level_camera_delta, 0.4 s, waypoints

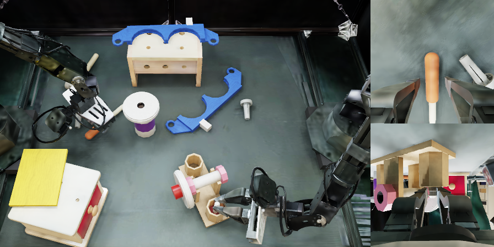R 91 792 299, -91 35 22, -24 -1 -97, 11. L -225 839 541, -1 100 -2, -76 0 65, 38. Camera 857, 2 84 55, 100 -2 0

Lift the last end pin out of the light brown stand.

R500467500500500500489 L499473500508505488501
